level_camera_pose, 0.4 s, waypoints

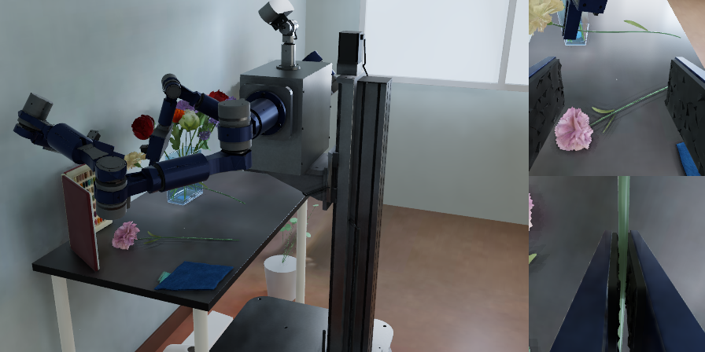R -377 660 1813, -31 95 8, 4 -6 100, 2. L -418 499 1516, 41 46 79, 89 -1 -45, 51. Base. Camera 844, 0 34 94, 100 0 0
R406665703469595508504494600002 L396625629541546579589499455051 B500500500

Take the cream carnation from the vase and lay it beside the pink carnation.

R408691703482598503514499599000 L396625629541546579589499455052
